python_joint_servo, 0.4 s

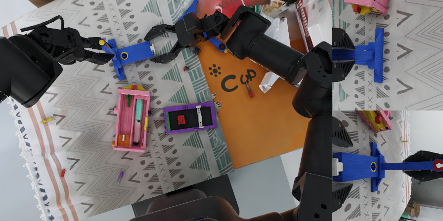R joints -54 -44 85 -64 -53 -19 55, 489 -70 29, 3 90 -43, 100 -4 -2, 72. L joints -109 35 -120 -94 -116 -29 39, 498 60 113, -2 -50 -87, 100 -3 -1, 20. Camera 271 -55 808, -1 -1 -100, -31 -95 1
right.servo_j([-0.940, -0.769, 1.491, -1.120, -0.918, -0.333, 0.952])
right.gripper.move(0.072)
left.servo_j([-1.907, 0.611, -2.101, -1.634, -2.029, -0.512, 0.677])
left.gripper.move(0.020)

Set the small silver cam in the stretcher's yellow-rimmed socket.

right.servo_j([-0.944, -0.771, 1.484, -1.122, -0.922, -0.343, 0.955])
left.gripper.move(0.000)
